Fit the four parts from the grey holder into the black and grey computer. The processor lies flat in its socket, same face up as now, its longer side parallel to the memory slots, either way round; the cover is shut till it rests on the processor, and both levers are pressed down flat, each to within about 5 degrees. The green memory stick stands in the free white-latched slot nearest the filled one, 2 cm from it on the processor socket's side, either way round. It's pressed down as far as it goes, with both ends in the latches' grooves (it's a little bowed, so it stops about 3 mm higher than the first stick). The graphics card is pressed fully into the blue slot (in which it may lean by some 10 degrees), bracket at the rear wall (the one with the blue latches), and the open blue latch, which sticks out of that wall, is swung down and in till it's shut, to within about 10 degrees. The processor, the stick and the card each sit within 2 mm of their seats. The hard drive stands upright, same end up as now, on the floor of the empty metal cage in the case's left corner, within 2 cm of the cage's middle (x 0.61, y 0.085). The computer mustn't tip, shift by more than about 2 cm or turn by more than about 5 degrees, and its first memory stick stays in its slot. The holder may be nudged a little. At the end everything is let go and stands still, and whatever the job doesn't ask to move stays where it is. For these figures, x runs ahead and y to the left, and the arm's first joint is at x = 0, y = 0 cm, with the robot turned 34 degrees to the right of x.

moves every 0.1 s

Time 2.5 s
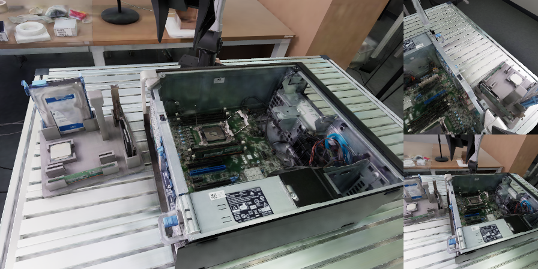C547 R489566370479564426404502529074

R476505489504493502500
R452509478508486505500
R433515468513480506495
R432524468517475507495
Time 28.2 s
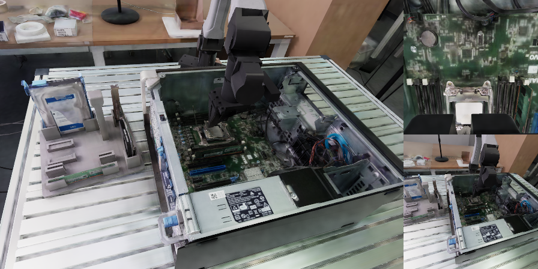C547 R516619366504600502528501404000

R495509495498499502500
R495510496498500502500
R495511498498500503500
R495510497498500503500
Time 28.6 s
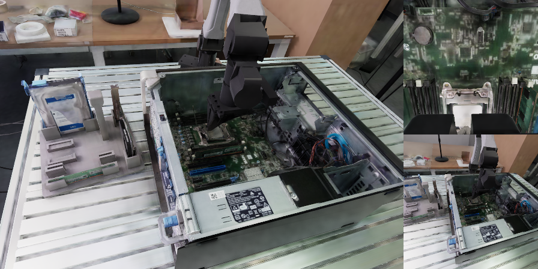C547 R516621365502600501529500404000

R496510497498500503500
R496509497
R496509497
R496508497
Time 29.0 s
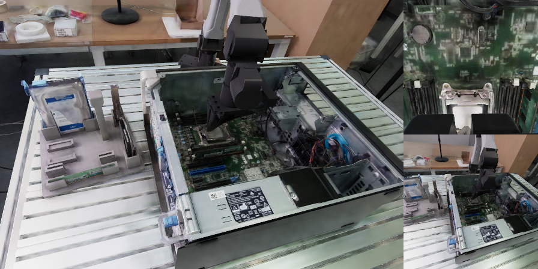C547 R516622365502600501529500404000

R496507497
R496507497
R496507497
R496507497
R496507497
R496507497
R496493497
R497478497
R498473488
R500469479
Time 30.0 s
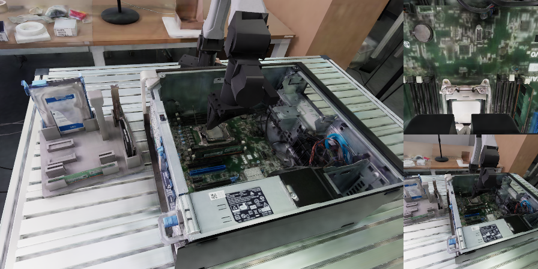C547 R515618363501600500529500404000

R501477478
R500490486
R499499496504501501500
R499500498504501501500
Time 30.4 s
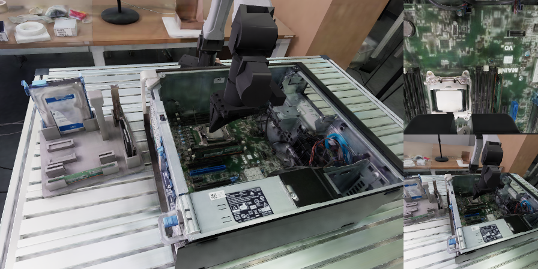C547 R516615357501600499529499404000

R500497494
R501494491
R501494491
R500495494
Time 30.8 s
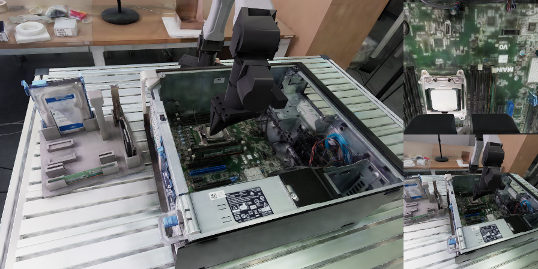C547 R516615355501600499529499404000

R499496498
R499497500
R499497500
R499497499
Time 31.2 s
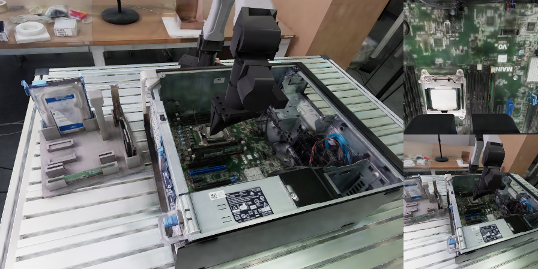C547 R516614355500600500529500404000

R499498499
hold
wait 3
R500506500
R500512500
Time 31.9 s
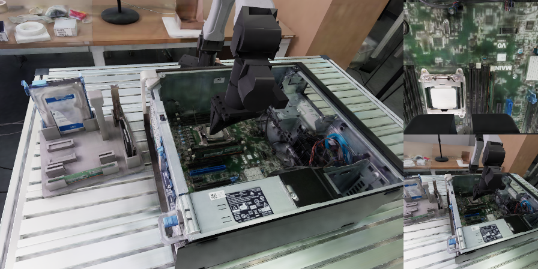C547 R516614355500600500528500404000

R500517500
R500522501
R500523501
R500521500
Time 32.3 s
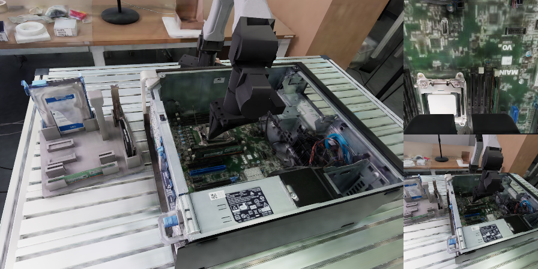C547 R516619355500600501528501404000

R500517498
R500512498
R500511499
R500512500
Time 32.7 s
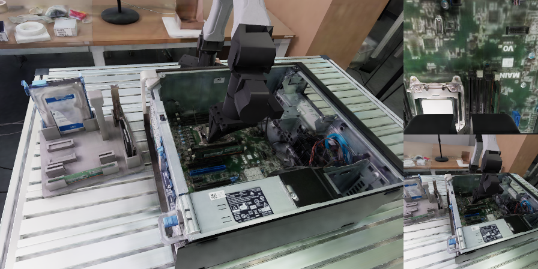C547 R516621354500600500528500404000

R500514502
R500515502
R500512502
R500509501
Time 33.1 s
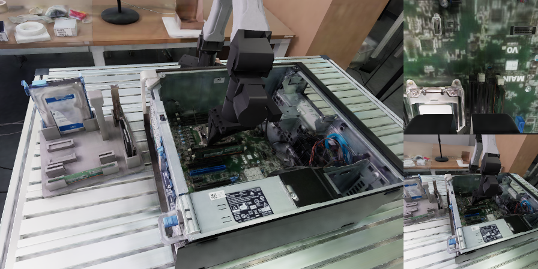C547 R516624355500600500528500404000

R500507501
R500507501
R500507501
R500507501
R500507501
R500507501
R499491501500507500500
R498476500500515500500
R494472502500522500500
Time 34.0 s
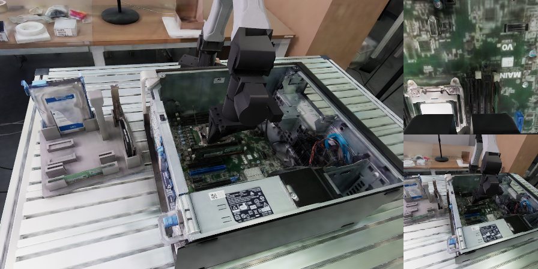C547 R516621354500600500521500402000

R492473503499526500500
R488484510501528500500
R486490514502529500500
R486492512502529499500
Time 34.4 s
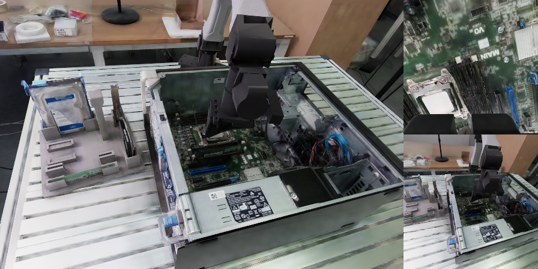C547 R513616355500600499495499400000

R487493510501529499500
R488494508500528499500
R489496509501528499500
R490496509501528499500
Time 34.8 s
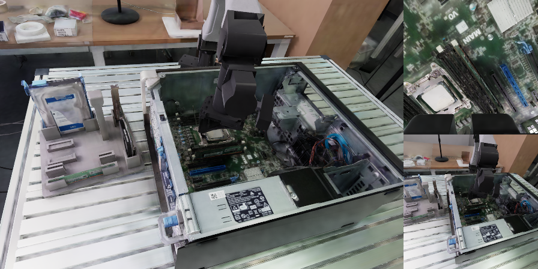C547 R508615357499600499468499405000

R490496508501529499500
R490496508500529499500
R490495508500529499500
R490495508500528499500
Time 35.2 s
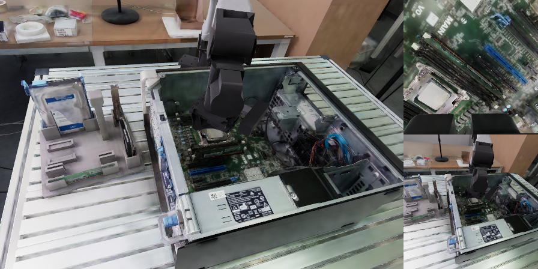C547 R505615359499600500446499416000

R490495507500528499500
R490495507500528499500
R490496507500528499500
R490496510500528499500
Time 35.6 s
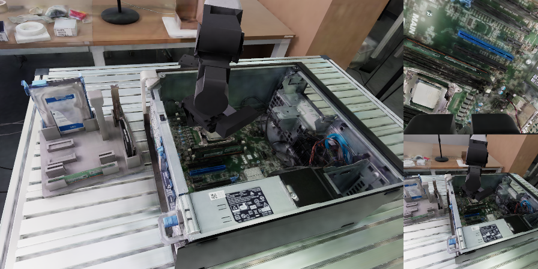C547 R501614361499600499423499436000

R490496512500528499500
R490497518500528499500
R490498525500529499500
R504499527500522499500
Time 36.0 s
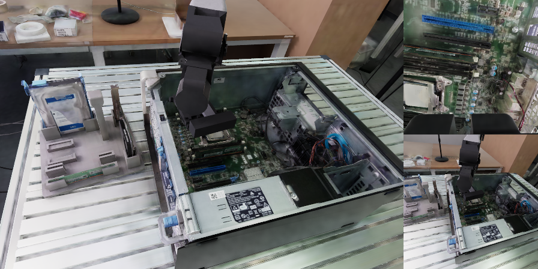C547 R497616367499600503408501460000

R517496522498516500500
R527493512495509500500
R533494505494505500500
R533496504494503500500
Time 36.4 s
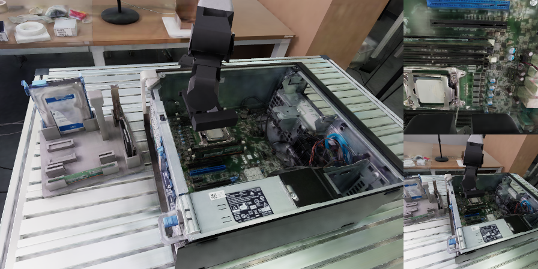C547 R504617373499600505405500469000

R530498505495502500500
R520497503495502500500
R517496502495502499500
R515496501495502499500
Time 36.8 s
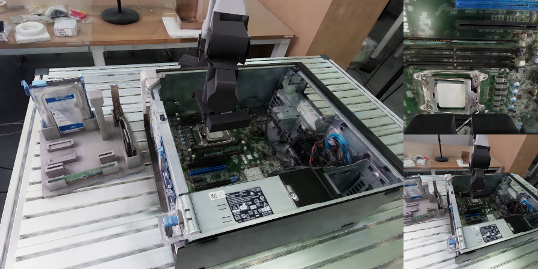C547 R510619375499600505405500470000

R516496502495502499500
R514495502495501499500
R513495501495500499500
R511494500495501499500
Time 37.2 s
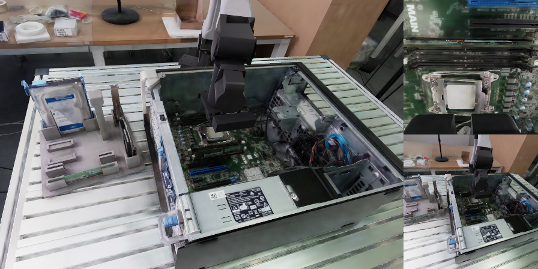C547 R514620376498600504404500470000

R511495500496500499500
R511495501496500499500
R511495502496500499500
R510495502496500499500
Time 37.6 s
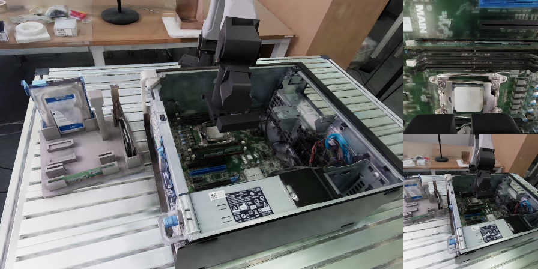C547 R516621377498600504404499470000

R508494501496500499500
R506493499496500499500
R504492499496500499500
R503492499496500499500
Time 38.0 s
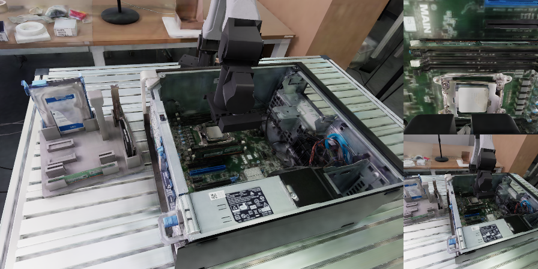C547 R518621378498600504404499471000

R503492499496500499500
R502492499496500499500
R502493499496500499500
R502496499
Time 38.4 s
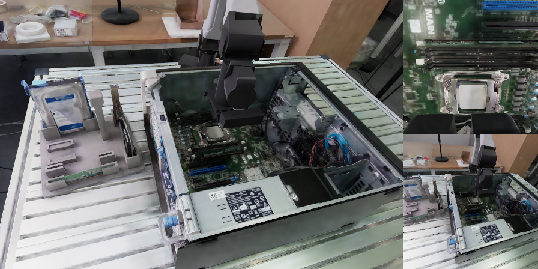C547 R518619377498600501404499471000

hold
hold
hold
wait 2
R501505501
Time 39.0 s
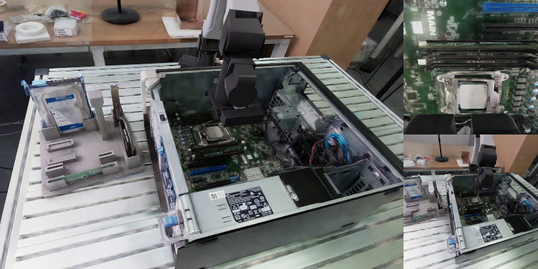C547 R518619377499600499404498471000

R502509501
R503512500
R503512499
R503512498
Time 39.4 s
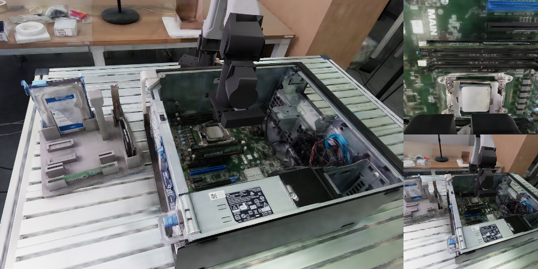C547 R519621377499600499404498471000

R502513499501500499500
R502514500
R502515501
R502513501
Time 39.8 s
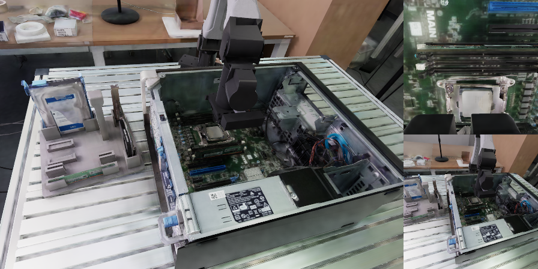C547 R519623377499600498404498471000

R502511501
R502509501
R502508501
R502507502
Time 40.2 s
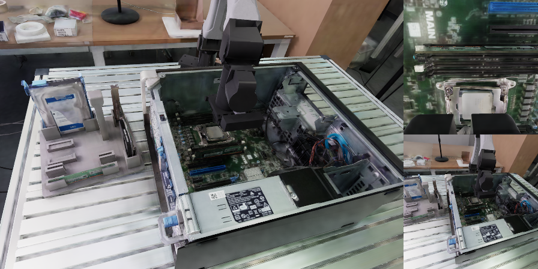C547 R519623377499600497404498471000

R502508502
R502507502
R502507502
R501497502
R501487501501500500500
R497476499501500500514
R493467496501500500508
R486459491500500500518
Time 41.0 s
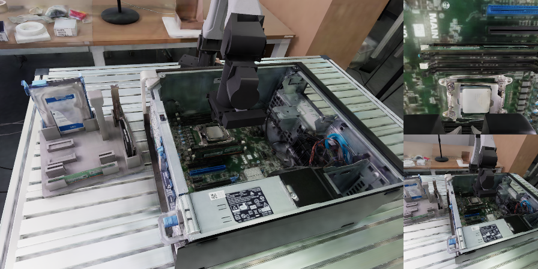C547 R519619376499600499404498471011

R481457490501499499506
R482468496502499499510
R488481502503498500500
R495493509505498500500
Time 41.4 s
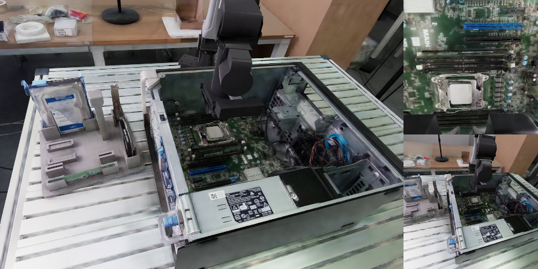C547 R514611372499600497404498473018

R498495508504498500500
R498496505503498500500
R498496503
R499496501
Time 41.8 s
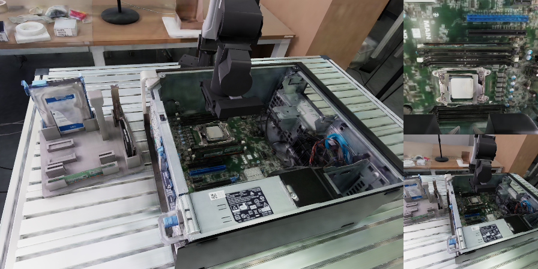C547 R514610374499600500404499471018

R499497499
R500498498
hold
hold
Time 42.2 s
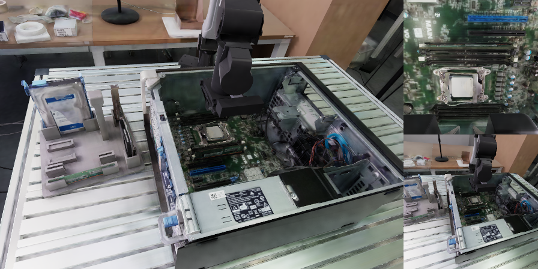C547 R514609374499600500404499470018

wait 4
R499473499496510501500
R499445499492519503500
R491424493487529504500
R482413491485536506500
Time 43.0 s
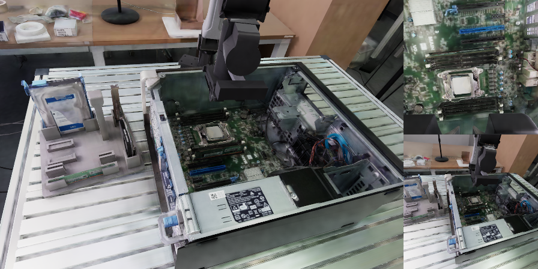C547 R514596370498600492401497485018

R460429485485540507500
R442450479488541507500
R431479474492539506500
R427498468495537506500
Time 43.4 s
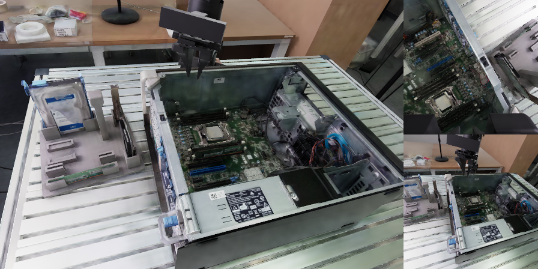C547 R497578359487596476404494526018

R429508464494534505500
R431506462491533505500
R431499460483533507500
R430495458477533509500
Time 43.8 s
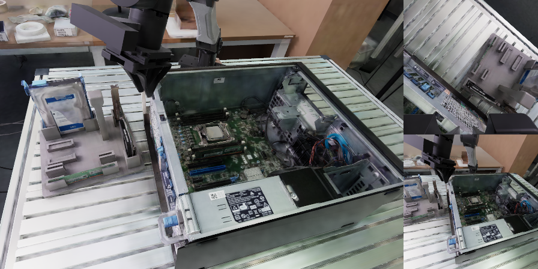C547 R474580346474592472418495557018

R429497457474534510500
R426498448470534511500
R430517447474532510500
R435534451479529507500
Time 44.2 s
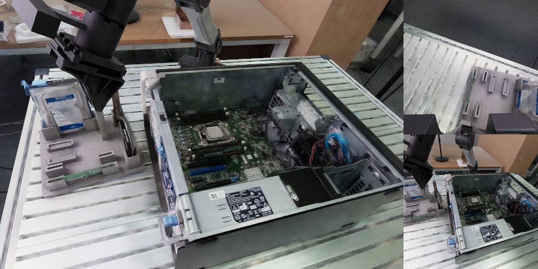C547 R454584334457582463439504579018

R455557464490523502500
R472573477500517498500
R486573488505512496500
R492568495507509496500
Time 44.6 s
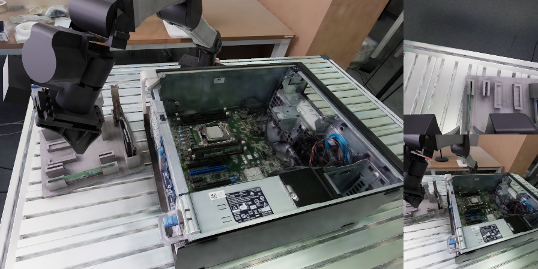C547 R447607328455585472452504588018

R494547496504507498500
R494530496501506500500
R493511494498505502500
R492501494497504503500
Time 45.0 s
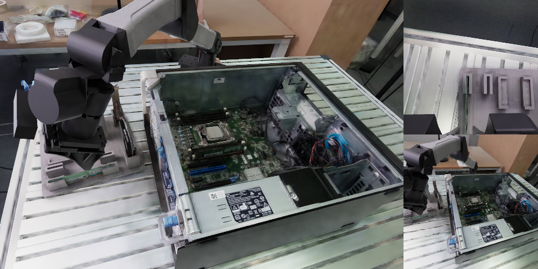C547 R447618328457588478455501589018

R493499495497503503500
R494500496498503503500
R495501497498503503500
R495501498499503503500
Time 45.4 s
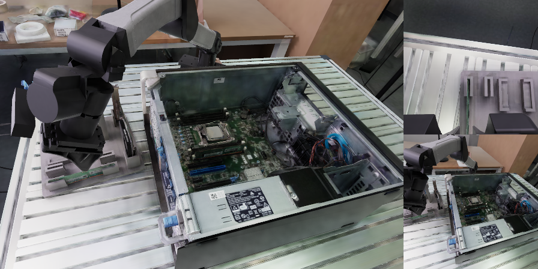C547 R446618327456586476456502590018

R496501499499502502500
R498502501
R500503501
R501501502
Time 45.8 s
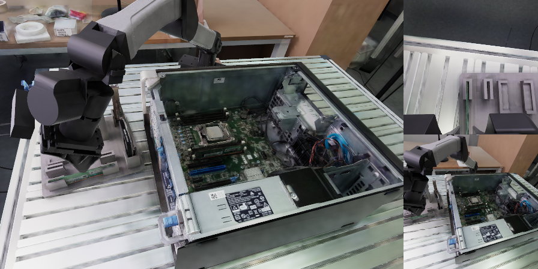C547 R445619327454586477458502591018

R500498500
R500497500
R500497500
R500497500
R500497500
R501497500
R501497500
R500497500
R500498500
R500498500
R501498500
R501497500
R500498500
R500498500
R500498500
R500502500
R500506500501500500500
R500509499
R499511499
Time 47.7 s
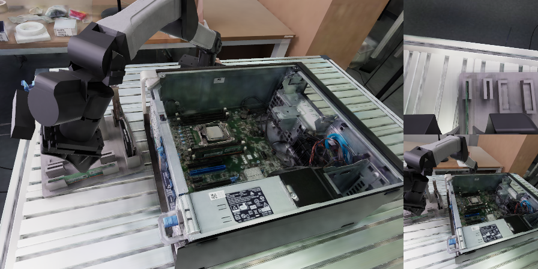C547 R445619327454586477458501591018

R498513499501500499500
R498516499
R499518499502500499500
R499520499
R499520499
R499520499
R499520499
R499520499
R499520499
R499520499
R499518499
R500510500
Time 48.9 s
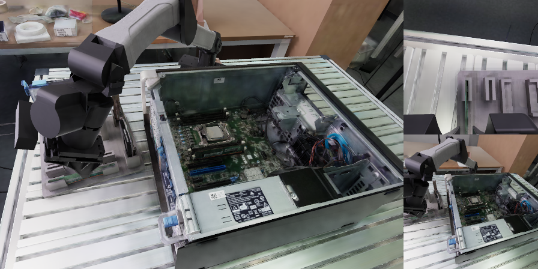C547 R445625327455587479458500591018

hold
R499494498
R499494498
R500494499
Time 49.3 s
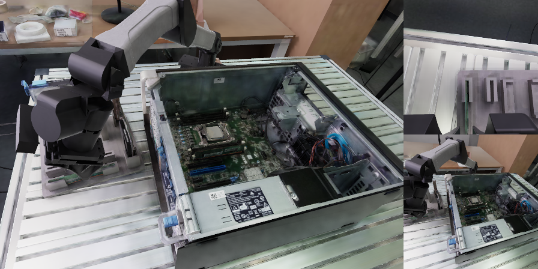C547 R445626327455587479458500591018

R500495500
R500495500
R500495500
R500495500
R500495500
R500495500
R500495500
R500496500
R500496500
R500496500
R500496500
R500496500
R500497500
R500498500
hold
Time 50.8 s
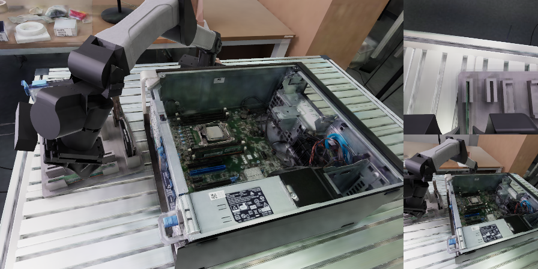C547 R445625327455587479457500591018

hold
hold
R500500501501500500482
R500500500501500500482
R500501500501500500494
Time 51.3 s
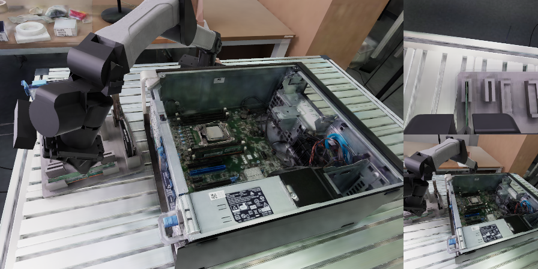C547 R445623327455586479457500590000

R500504499
R500508500
R501509500
R500509500
R500508500
R500508500
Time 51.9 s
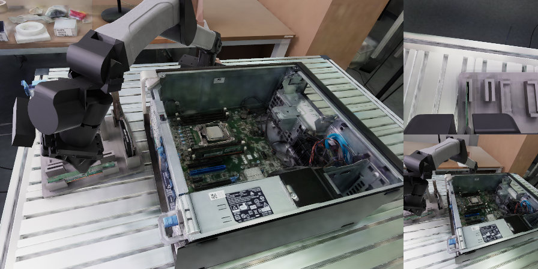C547 R445622327455586478457500590000

R500508500
R500508501
R500507501
R500504500
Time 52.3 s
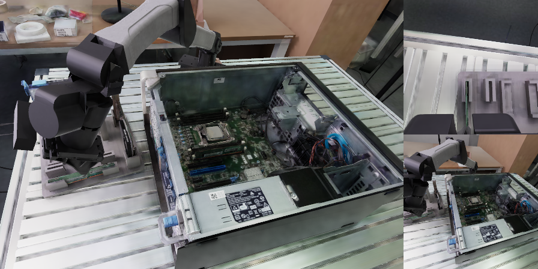C547 R445624327455587479457500590000

hold
hold
R499502501
hold
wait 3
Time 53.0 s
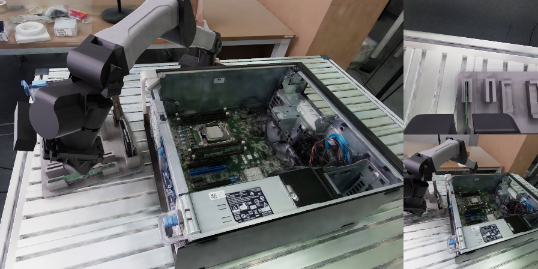C547 R445624327455587479457499590000

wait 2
R500493500499500500500
R500486500498500501500
R500480500497500501500
R500473500496500502500
R500450500493499504500
R500427499490497505500
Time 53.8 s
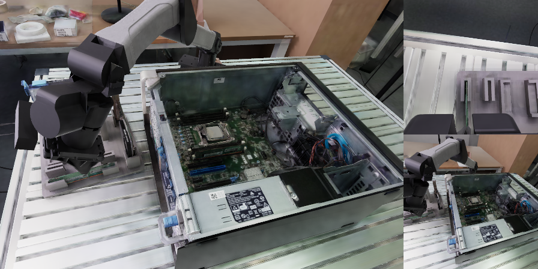C547 R445623327454586479457500590000

R500401497485496508500
R500384497482494510500
R509381500485484511500
R519389505489475510500
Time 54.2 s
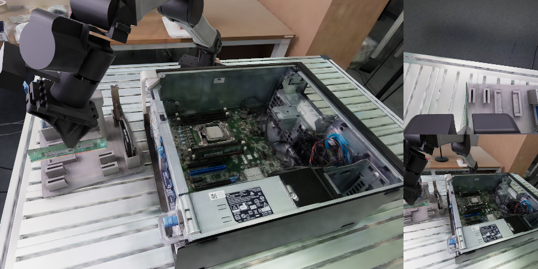C547 R444596326449578464451508587000

R532418509498464507500
R540442513505458505500
R547465516511453503500
R552478517514450502500
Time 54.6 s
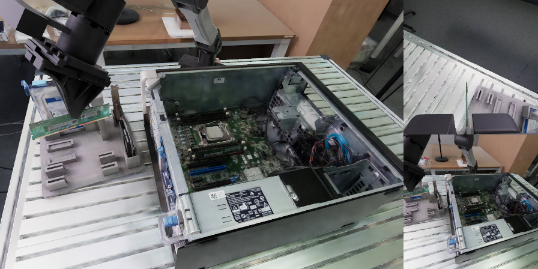C547 R451582327459576450424502565000

R553483519514449501500
R553481521513448501500
R553477522510448501500
R553474522507448501500
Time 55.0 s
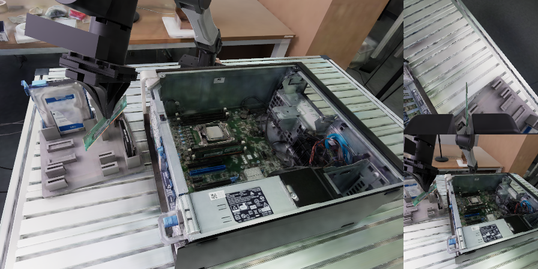C547 R464583331484585449403496524000

R554475523505448501500
R554475524504447501500
R554476525503447501500
R554478526502447500500
